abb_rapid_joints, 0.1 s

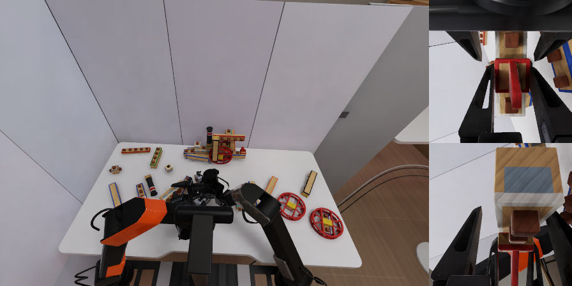R joints 48 130 -67 -51 40 99, 286 147 94, 1 98 -18, -35 -16 -92, 60. L joints -68 112 -69 52 70 -8, 256 136 105, 82 41 -39, -35 -18 -92, 31. Camera -100 -13 808, 70 -1 -72, 3 -100 4
T_ROB_R: MoveAbsJ [47.5,129.6,-66.9,-50.8,40.3,98.9], vmax, fine, tool0;
T_ROB_R: g_MoveTo 59.6;
T_ROB_L: MoveAbsJ [-68.1,112.0,-68.7,52.0,70.3,-8.4], vmax, fine, tool0;
T_ROB_L: g_MoveTo 30.8;

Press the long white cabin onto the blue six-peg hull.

T_ROB_R: MoveAbsJ [47.9,130.2,-68.1,-49.6,39.9,99.0], vmax, fine, tool0;
T_ROB_R: g_MoveTo 19.5;
T_ROB_L: g_MoveTo 0.0;
